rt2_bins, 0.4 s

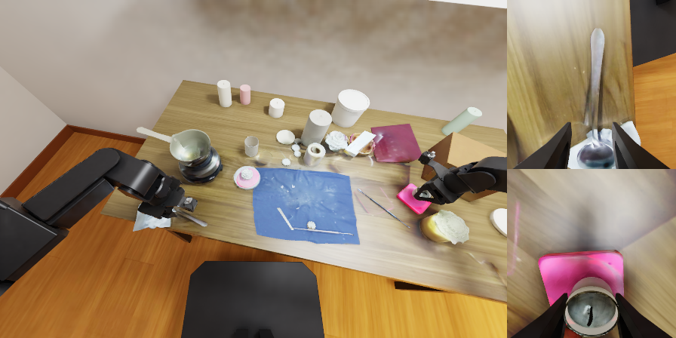R 458 -513 37, 12 8 -99, 53 -85 0, 42. L 393 232 47, -5 -17 -98, -95 32 0, 35. Base. Camera 216 27 579, 51 -2 -86, 1 -100 2

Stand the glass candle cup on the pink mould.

0 128 130 127 129 128 129 160 128 128 128 128 128 128 163 128 128 128
